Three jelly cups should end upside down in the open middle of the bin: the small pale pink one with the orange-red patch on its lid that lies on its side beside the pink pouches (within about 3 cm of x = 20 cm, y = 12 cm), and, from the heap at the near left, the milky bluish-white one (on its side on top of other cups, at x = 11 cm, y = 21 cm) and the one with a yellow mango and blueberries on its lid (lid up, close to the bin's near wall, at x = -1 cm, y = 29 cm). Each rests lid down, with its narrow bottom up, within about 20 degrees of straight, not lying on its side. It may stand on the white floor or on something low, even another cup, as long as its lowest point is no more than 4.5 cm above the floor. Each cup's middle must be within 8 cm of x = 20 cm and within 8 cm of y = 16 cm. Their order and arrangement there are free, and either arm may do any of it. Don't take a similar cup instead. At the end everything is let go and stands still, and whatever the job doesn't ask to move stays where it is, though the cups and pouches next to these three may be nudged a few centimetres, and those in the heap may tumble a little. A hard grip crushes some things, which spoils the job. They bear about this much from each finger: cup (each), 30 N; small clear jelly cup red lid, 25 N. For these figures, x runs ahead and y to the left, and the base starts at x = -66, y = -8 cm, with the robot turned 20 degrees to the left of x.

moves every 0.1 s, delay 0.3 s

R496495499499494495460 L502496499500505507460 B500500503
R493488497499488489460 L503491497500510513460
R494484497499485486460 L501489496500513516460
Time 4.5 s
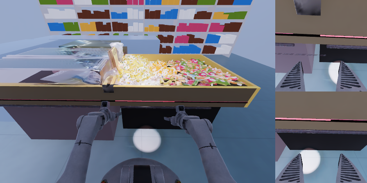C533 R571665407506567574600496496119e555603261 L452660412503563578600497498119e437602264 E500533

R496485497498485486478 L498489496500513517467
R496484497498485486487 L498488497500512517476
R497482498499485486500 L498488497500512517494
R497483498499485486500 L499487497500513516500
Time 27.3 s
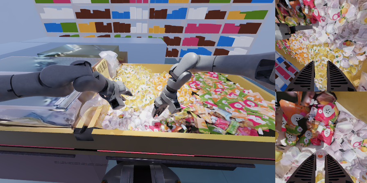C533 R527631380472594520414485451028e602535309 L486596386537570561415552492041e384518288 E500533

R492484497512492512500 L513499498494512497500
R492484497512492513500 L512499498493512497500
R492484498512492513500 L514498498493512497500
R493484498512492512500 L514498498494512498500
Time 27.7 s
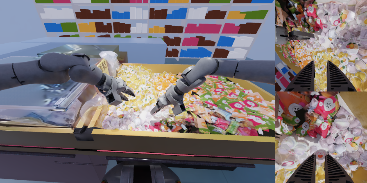C533 R523624380454584530424481438028e614537298 L490596385548574547416555500041e385515290 E500533

R492483498512492512500 L514499497494512497500
R492484497512492513500 L514500497493512497500
R492485496511492513500 L514501497493512497500
R492487495511492512500 L515500496493512497500
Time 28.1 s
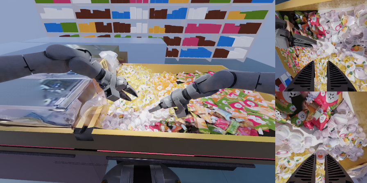C533 R519618379437568537436481426028e622540285 L496596384558575532419558508041e390514297 E500533

R494488497511492511500 L514500495493512498500
R496491497509494509500 L513499496495510498500
R497493498507495507500 L511499497496508498500e521502518
R498497498504497504500 L506501498498505499500
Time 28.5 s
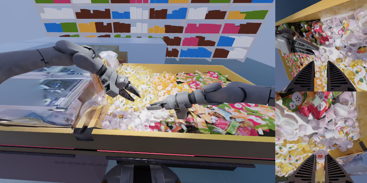C533 R515611378422549538449484416028e625543277 L500597383564576515423562515041e398514305 E500533

R498498499503498503500 L505502498498504499500
R497497498504497503500 L504502498497504499500
R497497498504497503500 L505501499497504500500
R497498498504497503500 L505500499498504500500
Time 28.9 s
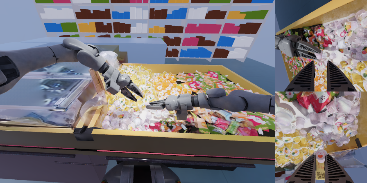C533 R513608378417540538454486412028e625546275 L503596382566574507426565518041e405514311 E500533

R497498497504497503500 L505500498498504499500
R497498497503497504500 L505500498498504499500
R497498498502497503500 L504501498499503500500e513493507
R499500499 L503501498e507493503
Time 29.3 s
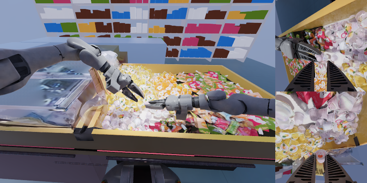C533 R512606378414534537458489410028e625547275 L505596381567574501427566520041e410513315 E500533

R499501499 L501497502
L501498501
L501500500
hold
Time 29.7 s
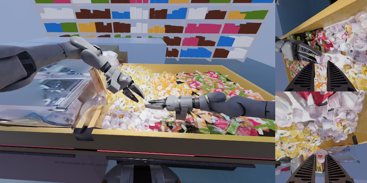C533 R512606378412531535460489409028e624548275 L505596381567574499428566521041e413512317 E500533

hold
hold
hold
L506506500
L511511500
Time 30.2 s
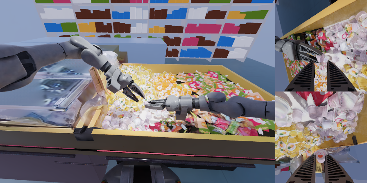C533 R512606377412531535460490409028e624548275 L506596381567574498428566521041e414512317 E500533

L512512499
L507507499
L506506500
L506506500e505496502
L506507500e505495502
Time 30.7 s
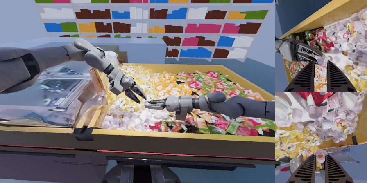C533 R512606377412531535460490409028e624548275 L509600381567574499428566521041e415513317 E500533

L504502502
L505502501
L504504500
L504506499
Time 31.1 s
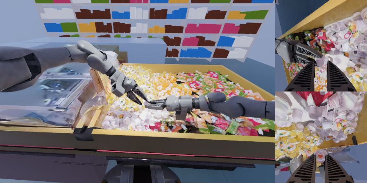C533 R512606377412531535460490409028e624548275 L511602381567574498428566521041e416513318 E500533

L503506499
L502504499e504496502
L500502499e503495501
L501497502
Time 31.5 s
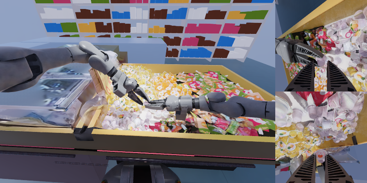C533 R512606377412531535460490409028e624548275 L513603381567574499428566521041e417513318 E500533

L501498501
hold
hold
hold
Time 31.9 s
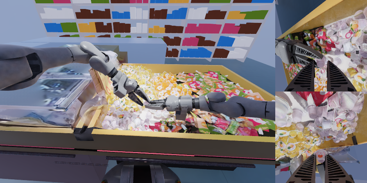C533 R512606377412531535460490409028e624548275 L513603380567574498428566521041e418512319 E500533

L500501500499500500495
L500501500499500500495
L500500499500500499495
L500499499500500499495
L499500501500500500495
L499501501500500500495
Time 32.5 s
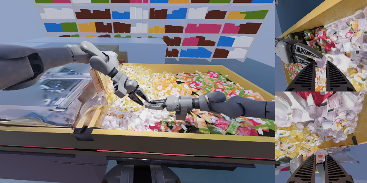C533 R512606377412531535460490409028e624548275 L513604380568574498428566521036e418512319 E500533

L500501500500500500495
L500500500500500500495
L500500500500500500495
L500500500500500500495
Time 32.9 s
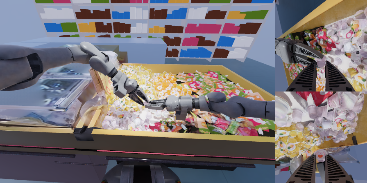C533 R512606377412531535460490409028e624548275 L513604381568574498428567521027e418512319 E500533

hold
hold
hold
hold
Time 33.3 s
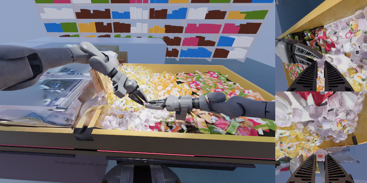C533 R512606377412531535460490409028e624548275 L512604381567574498428566521023e418512319 E500533

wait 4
R500500500500501500517
R500500500500500500517
R501501500500500500511
R501501500
hold
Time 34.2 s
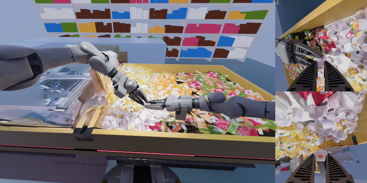C533 R512606377412531535460490409042e624548275 L513604380568574498428567521022e418512319 E500533

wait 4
R513495496 L495495501501500502500
R526490491499501499500 L490490502502500503500
R531490494496504498500 L496495504505501507500
R529492499494506497500 L503505505507501510500
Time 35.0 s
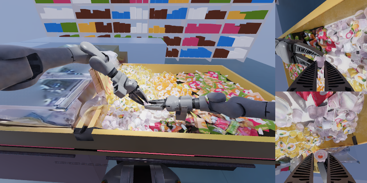C533 R513606376412531535460490409044e625547273 L512603380567574498428566521022e418511318 E500533

R525493504492509495500 L514513505509502513500
R523493509490511494500 L519518505510503515500e520488507
R520492512489511494500 L523520504510503516500
R520494513488512494500 L524518506510503516500
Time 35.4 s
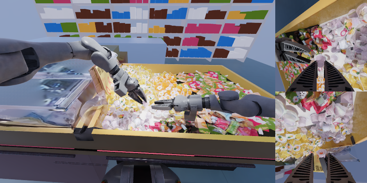C533 R524604374416538539453484413044e628543268 L512605383556583505420553527022e419508319 E500533

R519494512488512493500 L525520505510503516500
R518494511489511493500 L525521504510503516500
R517493511489511494500 L524523503510504515500
R517493511489511494500 L522523504510504515500
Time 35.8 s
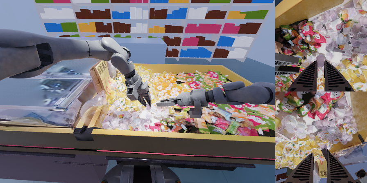C533 R533603378428553544437475427044e629538267 L519614386536592516411529535022e430505321 E500533

R518493512489511493500 L518527503508502512500
R518494512488511493500 L515530503506502510500
R516493512488511494500 L509533501504501506500
R515493512489511494500 L506531500502501503500
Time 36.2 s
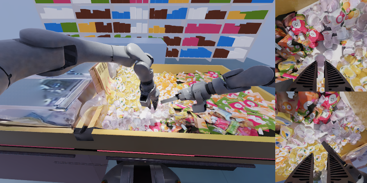C533 R540603382441566545423470443044e628535273 L527623388519594528409506541022e445507324 E500533

R509493508494506496500 L501521499
R501493504 L501518499
R498494502 L500518500
R498495501 L500519499
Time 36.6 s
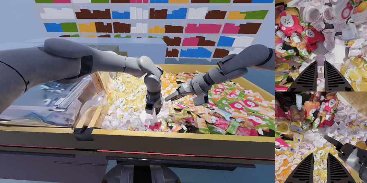C533 R547602386453577542414470459044e626532281 L529634388514594531409500542022e453512324 E500533

R499495501 L500513500
R498495501 L500510500
R499497501 L499510501
L499510500
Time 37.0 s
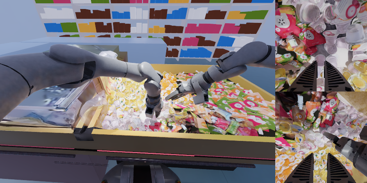C533 R547602386453577542414470459044e625531282 L529639388514594531409500542022e454515324 E500533

L500508500
L500507500
L500507501
L499507501
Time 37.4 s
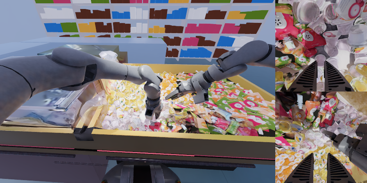C533 R547601386452577542414470459044e625531282 L529642388514594531409500542022e455517324 E500533

L499506500
L500505500
L500503501
hold
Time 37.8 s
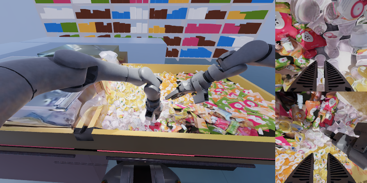C533 R547601386452577542414470459044e625531282 L529644388514594531409500542022e456518324 E500533

Le498505500
Le498505500
L497503499
L497501500
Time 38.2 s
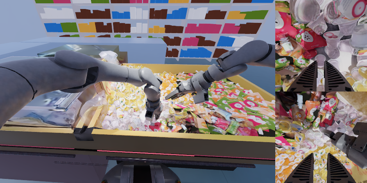C533 R547601386452577542414470459044e625531282 L530644388514594531409500542022e456519324 E500533

L497501500
L498501500
hold
hold
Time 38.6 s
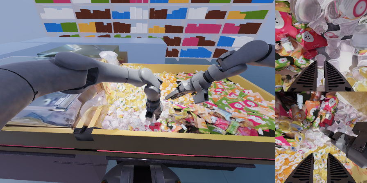C533 R547601386452577542414470459044e625531282 L529645388514594531409500542022e456519324 E500533

L499501500500500501512
L499501499500500501512
L501500499500500500508
L502499500
L502499501
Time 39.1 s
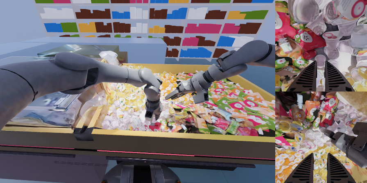C533 R546601386452577542414470459044e625531282 L528645388513594531409499542031e456519324 E500533

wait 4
L501484500
L501470500
L499474500
L498474501
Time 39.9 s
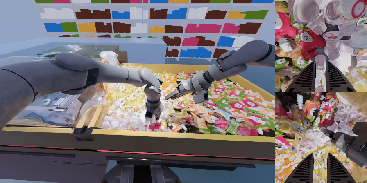C533 R546601386452577542414469459044e625531282 L529644388513594531409499542032e455518324 E500533

L498468499
L499469500
L498469500
L498465499
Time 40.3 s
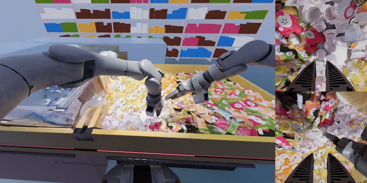C533 R546601386452577542414469459044e625531282 L529632388514594531409499542032e453512324 E500533

L498465500
L491467498499498501500
L485467494498496502500
L488475496498497501500
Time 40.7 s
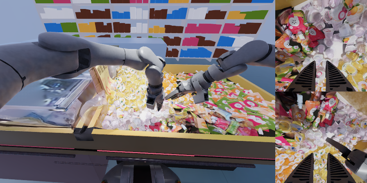C533 R546601386452577542414469459044e625531282 L529619388514594531409499542032e451505323 E500533

R497501499 L481483493497496502500
R495501497499501499500 L471487487495493503500
R495502498 L475490489496494503500
R490503495498502499500 L473495490496493503500e495479493
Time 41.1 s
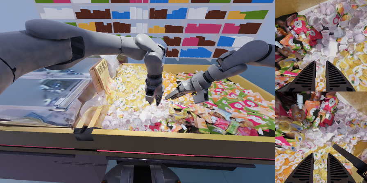C533 R546601386452577542414469459044e625531283 L524610385510595528407499537032e448499322 E500533

R485505492497504498500 L468498486495492503500e495476492
R481506491497504498500 L468491489496491503500
R476507488496505497500 L468493487495491503500
R471509485494506497500 L465497485494491504500
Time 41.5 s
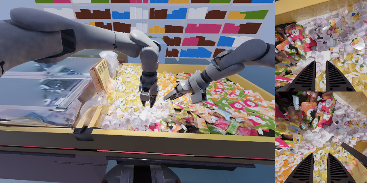C533 R543602384455579541412469463044e624531285 L512609379503598521404497528032e444495321 E500533

R469508484494506497500 L465498484494491504500e496481492
R469509485494507496500 L465497484494491504500e499478490
R467509484494507496500 L469492488496491504500
R466509483494507496500 L468494486495491504500
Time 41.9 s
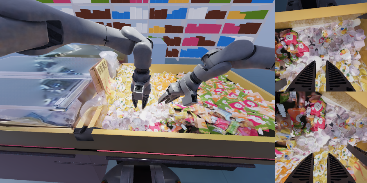C533 R532604379461584539409470473044e621531290 L498609373495599512402493517032e440489318 E500533

R466510483494507496500 L465497484494491503500
R466510483494506496500 L465497484494491503500e498484491
R467510483494506497500 L466497484494491504500e503482491
R472514486494506497500 L470492487495492504500
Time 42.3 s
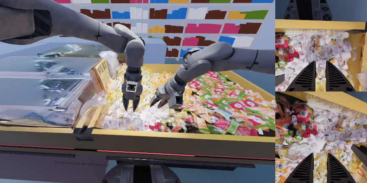C533 R519607373470589535405473486044e614530299 L485607367489599505401489506032e438484316 E500533

R476518488495505497500 L468495484495491504500
R479520490495505497500 L466497483494491503500e498490493
R483526494496503498500 L480498490496495502500e507488494
R487529499497502498500e484499511 L497495500
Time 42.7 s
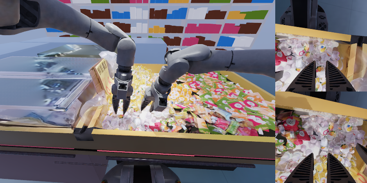C533 R507610368475592531403476495044e605531308 L471607361483598495402483494032e437480313 E500533

R491526501e487496508 L503497500
R493515506 Le514491496
R497514505 Le517489495
R500515504 L501497502
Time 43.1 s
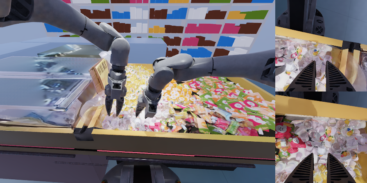C533 R501620367478594527403478499044e598533312 L466606358482598491402481491032e439477312 E500533

R500514503
R501513502e497496502 Le514493496
R501511502e498493502 Le517491495
R500504504 L502497501
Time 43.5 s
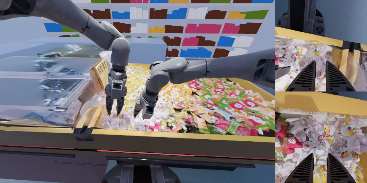C533 R500624368478594527403477499044e596533313 L466606358482598491402481491032e442475311 E500533

R500505503
R501507502
R502509501 Le513495497
R502508500 Le514495496
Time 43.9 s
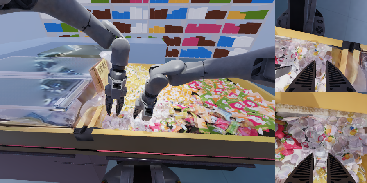C533 R499626369478594527403478499044e595532314 L466606358482598491402481491032e445474310 E500533

R503506501 L501499502
R503504501
R503504500
R503504500
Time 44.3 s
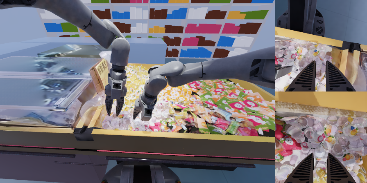C533 R499628369478594527403477499044e594532314 L466606358482598491402481491032e448473310 E500533

R503504500
R502503500
R501502500
hold
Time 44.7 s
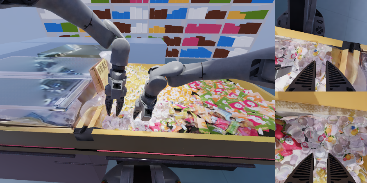C533 R499628369478594527403478499044e594532314 L466606358482598490402481491032e448473310 E500533

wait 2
R498507502
R497512503
R497514503
R498508502
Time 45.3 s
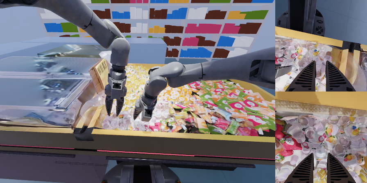C533 R499629370479594527402478499044e594533314 L466606358482598490402481491032e449473310 E500533

R499507502
R499507503
R499507502
R498505502
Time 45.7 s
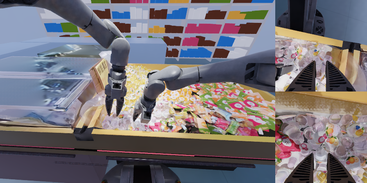C533 R499633371479594527402478499044e593535315 L466606358482598490402481491032e449473310 E500533

R498505501
R499505501
R499506501
R499505502
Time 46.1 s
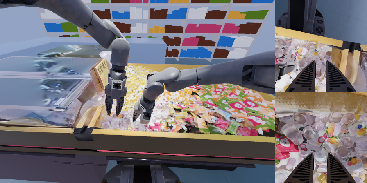C533 R498636371479594527402478500044e592536315 L466606358482598490402481491032e449473310 E500533

R499502501
hold
hold
hold
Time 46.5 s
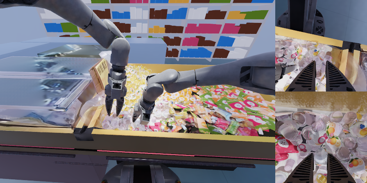C533 R498637372479594527402478500044e591537315 L466606358482598490402481491032e449473310 E500533

R500500500500501500495
R500500500500501500495
R500500500500500500495
R500500499500500500495
R500500499500500500495
R500500499500500500495
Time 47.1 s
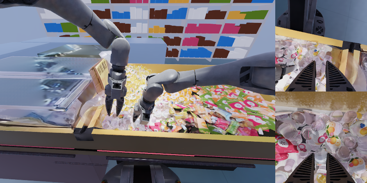C533 R498637372479594528402478500039e591537315 L466606358482598490402481491032e449473310 E500533

R500500500500500500495
R500500500500500500495
R500500501500500500495
R500500501500500500495
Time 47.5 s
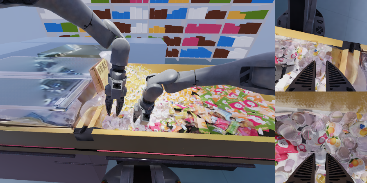C533 R498637372479594527402478500032e591537315 L466606358482598490402481491032e449473310 E500533

R500500500500500500495
R500500500500500500508
hold
hold
